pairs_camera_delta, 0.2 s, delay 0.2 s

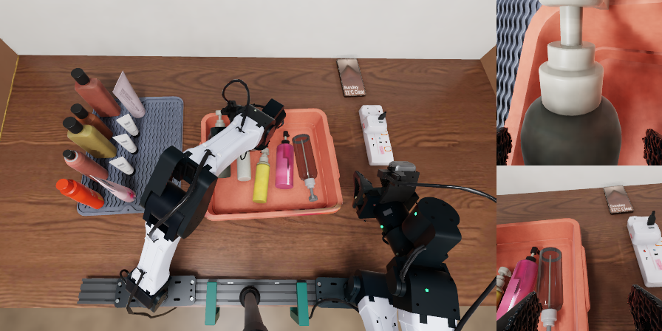R 267 23 594, -8 -69 71, 100 -3 9, 58. L -73 -75 801, -52 -6 85, 85 -7 52, 83. Camera 802, 2 -36 -93

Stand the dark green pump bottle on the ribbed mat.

R: position x=+0 y=+0 z=+0 grip=+1 | L: position x=-6 y=-2 z=+4 rotation rx=-0.4 ry=-0.1 rz=+0.5
